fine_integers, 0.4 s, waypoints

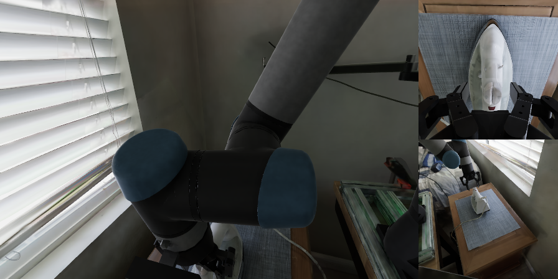R 392 106 135, 0 -29 -96, 100 0 0, 60. Camera 269 344 500, 33 -87 -37, -94 -32 -8
39211,10639,13469,20657,20639,-3122,5965

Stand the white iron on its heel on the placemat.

39294,10729,8733,20605,20569,-3121,5962
